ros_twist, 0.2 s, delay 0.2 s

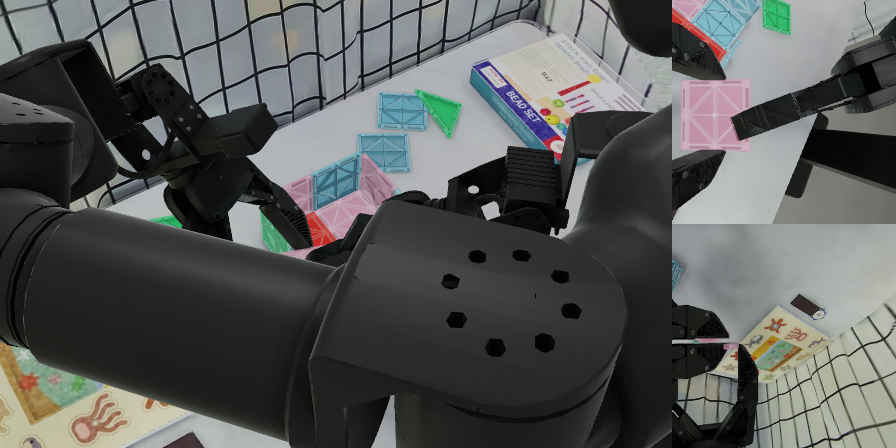R 328 126 172, 46 66 -59, 54 31 78, 6. L 356 129 152, -55 -32 -77, -50 87 0, 74. Camera -108 381 872, 53 -36 -77, -56 -83 0

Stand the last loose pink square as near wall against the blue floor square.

right_twist: {linear: {x: -0.005, y: -0.003, z: -0.006}, angular: {x: 0.00, y: 0.00, z: 0.00}}
right_gripper: {position: 0.000}
left_twist: {linear: {x: 0.000, y: 0.005, z: 0.001}, angular: {x: 0.00, y: 0.00, z: 0.00}}
left_gripper: {position: 0.088}
